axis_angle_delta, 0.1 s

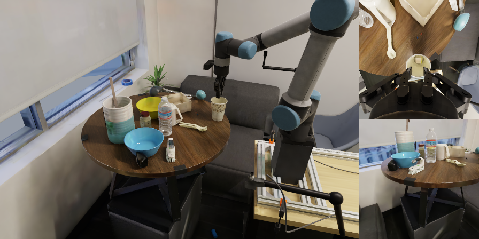R 388 -85 154, 0 1 -100, -22 -98 -1, 33. Camera 313 1155 733, 19 -84 -51, -97 -22 0

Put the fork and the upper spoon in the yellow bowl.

position: 0.1 -0.2 2.6; rotation: -0.54 -0.81 -0.25 0.5
